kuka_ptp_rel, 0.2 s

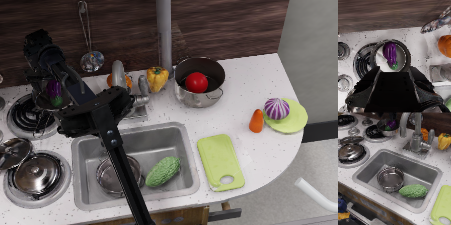R joints 22 33 -21 -4 62 27, 434 165 161, 23 0 -97, -5 -100 -1, 49. Camera -288 33 920, 62 -9 -78, -15 -99 0

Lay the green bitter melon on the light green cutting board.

PTP_REL {A1 -0.02, A2 -6.25, A3 10.79, A4 -1.17, A5 -3.38, A6 4.78}
GRIP(49.5)
